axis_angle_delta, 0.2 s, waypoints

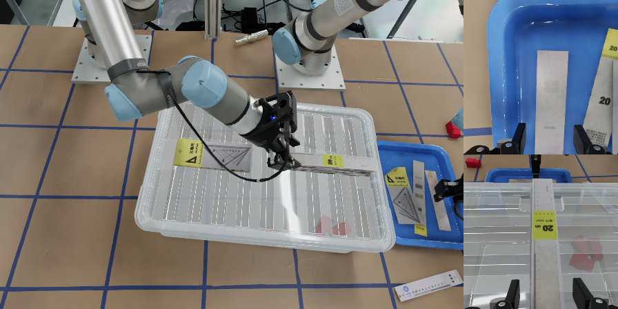R 523 202 221, 7 71 -70, 100 -9 1, 56. L 564 693 42, 0 3 -100, -12 -99 -3, 51. Camera 870 7 830, -49 6 -87, 2 100 6

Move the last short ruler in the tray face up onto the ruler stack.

right position: 0.0 0.0 0.0; rotation: 0.10 -0.81 0.58 0.2; gripper: 5.6
left position: -0.1 -0.1 -0.2; rotation: 0.00 0.47 -0.88 0.4; gripper: 5.1
